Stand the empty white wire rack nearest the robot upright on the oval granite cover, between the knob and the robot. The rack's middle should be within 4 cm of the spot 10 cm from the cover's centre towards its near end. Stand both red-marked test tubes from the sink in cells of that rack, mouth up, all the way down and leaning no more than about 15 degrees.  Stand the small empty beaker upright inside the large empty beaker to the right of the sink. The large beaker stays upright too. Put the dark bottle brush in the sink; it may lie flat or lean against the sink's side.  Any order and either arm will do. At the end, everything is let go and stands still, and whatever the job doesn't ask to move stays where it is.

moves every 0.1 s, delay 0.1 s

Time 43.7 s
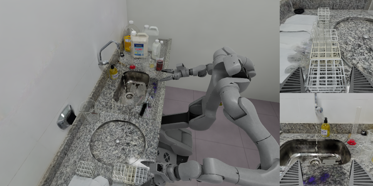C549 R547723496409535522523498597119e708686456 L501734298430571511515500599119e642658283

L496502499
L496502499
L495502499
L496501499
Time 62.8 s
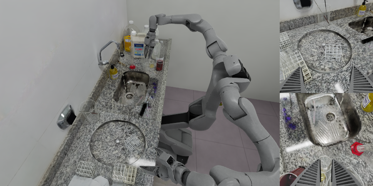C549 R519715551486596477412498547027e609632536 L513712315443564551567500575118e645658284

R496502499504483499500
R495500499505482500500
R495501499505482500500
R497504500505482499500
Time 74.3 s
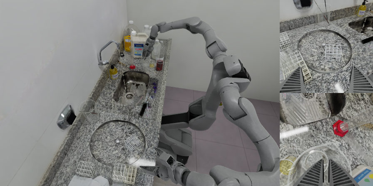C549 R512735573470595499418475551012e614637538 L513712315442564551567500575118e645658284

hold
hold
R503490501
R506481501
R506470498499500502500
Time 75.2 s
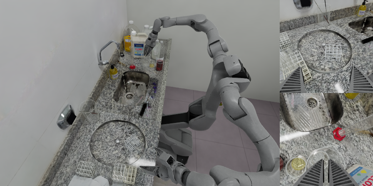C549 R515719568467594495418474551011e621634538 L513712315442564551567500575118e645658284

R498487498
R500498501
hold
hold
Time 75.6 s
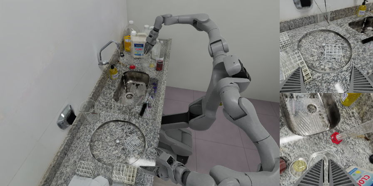C549 R515714567465593493418473551011e624633538 L513712315442564551567500575118e645658284

hold
R498498487499499499508
R496496472498498498508
R493493463498498497505
R495495476
R495501476499498498505
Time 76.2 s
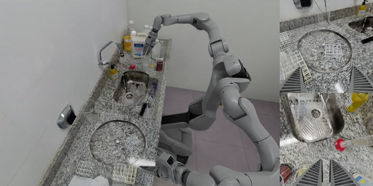C549 R514713557468594491416476550017e622631538 L513712315442564551567500575118e645658284

R494505469498498498505
R493508464498498498500
R496506478
R496511480499499498500
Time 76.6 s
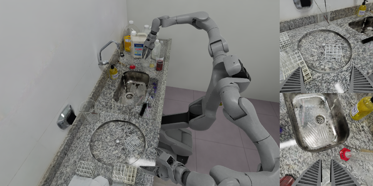C549 R512714546470595488415479548021e620629537 L513712315442564551567500575118e645658284

R493516473499499498500
R494521468498498497500
R497515480
R497516481
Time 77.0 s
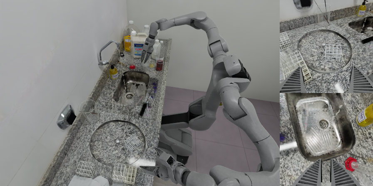C549 R509718536473595485413482546021e617628537 L513712315442564551567500575118e645658284

R495519474499499499500
R495523469499498497500
R497517481
R498517481499499498500e490506499
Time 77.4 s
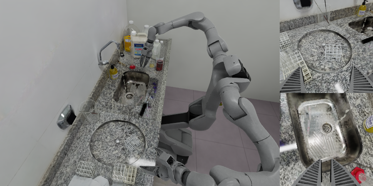C549 R507725526475596484412485545021e612628536 L513712315442564551567500575118e645658284

R495520475498499499500e488508498
R497526470498499497500
R499518480
R498517480500499498500
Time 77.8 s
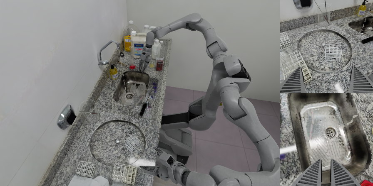C549 R505731518477596481411487544021e608630535 L513712315442564551567500575118e645658284

R495520475499499498500
R496524469499498498500
R498517482e489510497
R499517480499499498500e488511497
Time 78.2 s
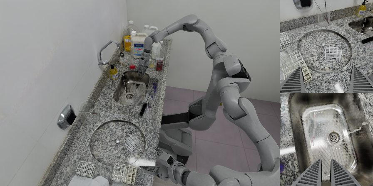C549 R503738507479596480410489542021e601631533 L513712315442564551567500575118e645658284

R498523476499499497500
R497526471499499497500
R498517482
R498517482499499498500
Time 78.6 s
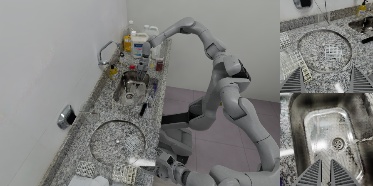C549 R502745498482596478409492540021e595635531 L513712315442564551567500575118e645658284

R495519475
R495524470499499498500
R498517481
R498517481499499498500e487515493
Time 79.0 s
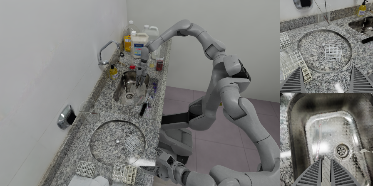C549 R500751490484596476408494539021e590637528 L513712315442564551567500575118e645658284

R495520475499499498500e484518490
R498527473499498497500
R500519482
R498519481
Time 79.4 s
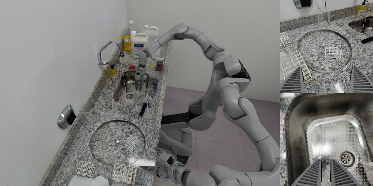C549 R498757481487596475407497538021e584643524 L513712315442564551567500575118e645658284

R494522475499499499500
R496526473499499498500
R498519481
R499518487
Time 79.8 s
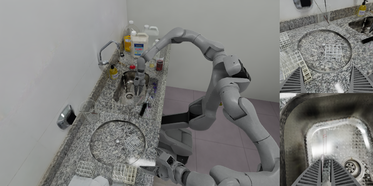C549 R496765473488596474407499537021e579647520 L513712315442564551567500575118e645658284

R498518491499500499500
R499518491
R500515491
R500512492
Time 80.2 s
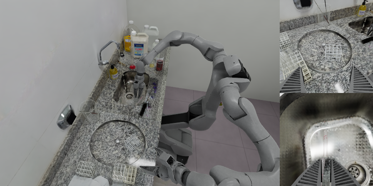C549 R495772469490596474407500536021e576652516 L513712315442564551567500575118e645658284

R498509493e499512497
R498507494e500511498
R503510499
R502509500
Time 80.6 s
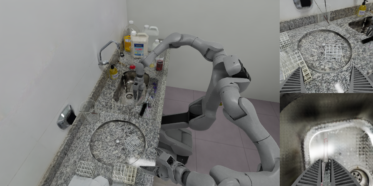C549 R495775467489596473407500536021e575656515 L513712315442564551567500575118e645658284

R500507499
R499507498
R499505498
R499503499
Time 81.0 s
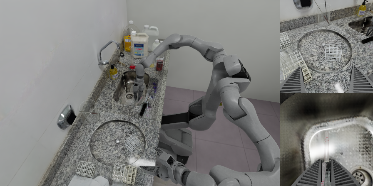C549 R495777466490596473407501536021e575657514 L513712315442564551567500575118e645658284

R498501499
R498501499
hold
hold
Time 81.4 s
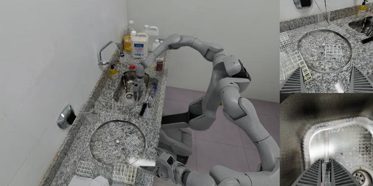C549 R495777466490596473407500536021e575657514 L513712315442564551567500575118e645658284

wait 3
R499509498
R498516496
R499516496500501500500
R500513496
R500511496
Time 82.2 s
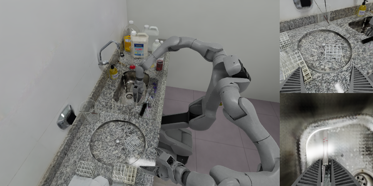C549 R494782465489596473407499537021e574661512 L513712315442564551567500575118e645658284

R500510496
R500508496
R501506497
R500503498
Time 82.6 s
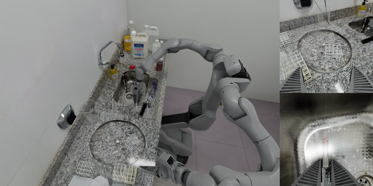C549 R494786464489596474407500537021e573663511 L513712315442564551567500575118e645658284

R500503498499500500496
R500504498
R501505498500500499492
R500504498500500499495
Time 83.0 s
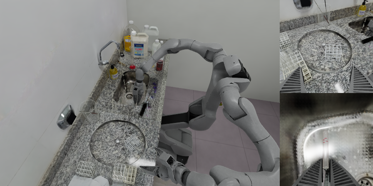C549 R493787464489596473407500537017e573664510 L513712315442564551567500575118e645658284

R501503498500500500494
R503502499500500500495
R504502500500500499495
R504502500500500499506
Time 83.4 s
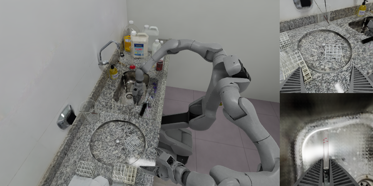C549 R492788463488596473407499537013e573665510 L513712315442564551567500575118e645658284

R504502501
R503502501
R503502501
R503502501
R503502501
R503502501
R502502500
R502502500
R502502501
R503502501
R503501501
R502501501
R502502501
R502502501
R502485501
R502469502
